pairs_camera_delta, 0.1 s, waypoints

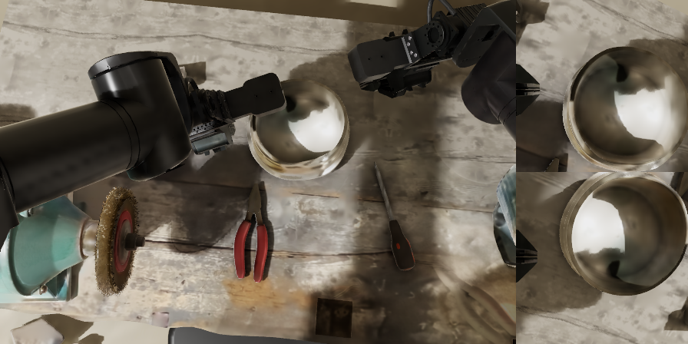R 192 -154 859, -35 16 92, -29 -96 6, 0. L -55 -73 834, 22 -1 98, 29 96 -6, 0. Camera 883, 0 -29 -96

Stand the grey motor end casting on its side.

R: position x=+0 y=+28 z=+23 rotation rx=-4.5 ry=+3.1 rz=+6.9 | L: position x=+4 y=-9 z=+35 rotation rx=-5.0 ry=+2.6 rz=+6.5
